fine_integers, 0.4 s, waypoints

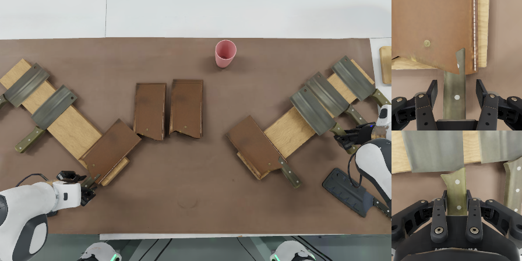R 507 -543 74, 12 7 -99, 52 -85 0, 34. L 337 395 46, 5 -9 -99, -70 -71 3, 58. Camera 436 -8 860, 12 0 -99, -1 -100 0
50651,-54321,7368,-29811,-8370,-2028,3440,33703,39488,4647,28414,-11619,1234,5784

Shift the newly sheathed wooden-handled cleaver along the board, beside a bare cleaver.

50647,-54319,7367,-29793,-8357,-2056,0,33646,39783,4194,28573,-11917,1434,5763
